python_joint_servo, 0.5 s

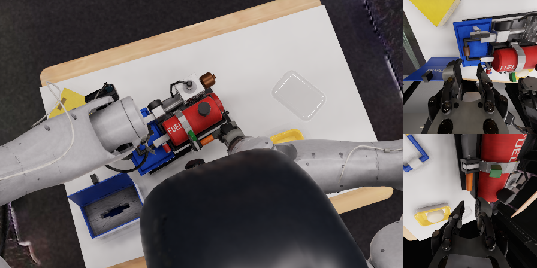R joints -46 -47 13 -122 -79 -24 76, 335 -98 148, 46 10 -88, 86 21 47, 23. L joints -13 -65 34 -98 -74 52 -9, 378 101 167, 6 -3 -100, 17 -98 4, 31. Camera 140 21 1270, 19 -6 -98, -29 -96 0
right.servo_j([-0.804, -0.813, 0.227, -2.132, -1.378, -0.414, 1.330])
right.gripper.move(0.023)
left.servo_j([-0.221, -1.135, 0.596, -1.710, -1.297, 0.906, -0.152])
left.gripper.move(0.031)

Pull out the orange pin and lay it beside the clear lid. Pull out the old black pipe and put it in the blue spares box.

right.servo_j([-0.808, -0.866, 0.217, -2.132, -1.372, -0.404, 1.377])
right.gripper.move(0.022)
left.servo_j([-0.280, -1.230, 0.714, -1.591, -1.412, 0.835, -0.220])
left.gripper.move(0.030)
